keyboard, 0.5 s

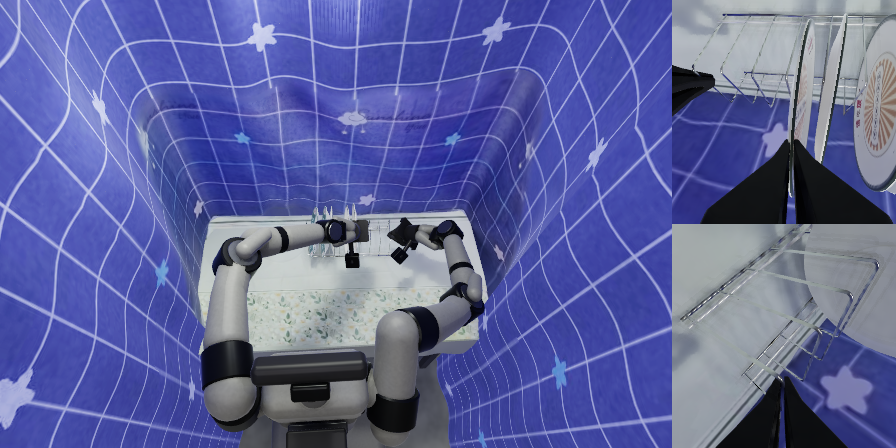R 184 1165 665, -60 71 37, -65 -70 29, 2. L 59 1080 629, 18 85 49, -98 18 6, 3. Camera 1270, 0 85 52, 100 0 0

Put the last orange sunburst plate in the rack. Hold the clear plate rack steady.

R> x2 L> f8 w1 x3
